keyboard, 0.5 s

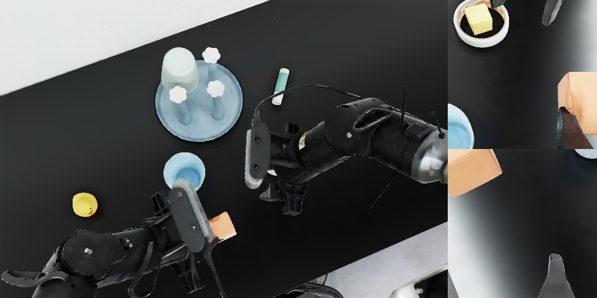R 72 625 109, -37 92 -14, 6 17 98, 46. L -20 595 25, 64 74 20, 39 -10 -91, 25. Camera 765, 0 97 25, 100 0 0

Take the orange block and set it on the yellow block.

R> a21 r43 s30 i1 q15 j12 L> x4
